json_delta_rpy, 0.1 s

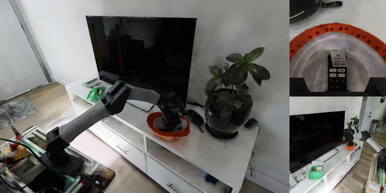R 435 -363 29, 14 -40 -91, -93 -36 1, 34. Camera -215 -507 711, 77 34 -55, 36 -93 -7

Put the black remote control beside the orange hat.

{"arm": {"position": {"x": 0.5, "y": -0.7, "z": 25.3}, "rotation": {"roll": -0.6, "pitch": -0.3, "yaw": -0.1}, "grip": 0.00}}
